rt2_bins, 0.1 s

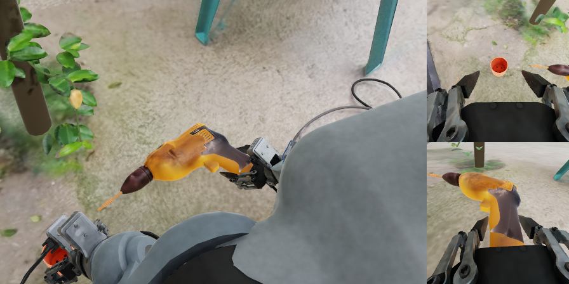R 486 -16 30, 70 47 -53, 60 -80 9, 67. L 368 366 134, 55 34 -77, 53 -85 0, 90. Camera -85 257 1084, 51 -21 -84, -38 -93 0

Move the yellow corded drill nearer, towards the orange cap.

0 128 127 126 126 129 128 187 128 128 128 128 128 128 29
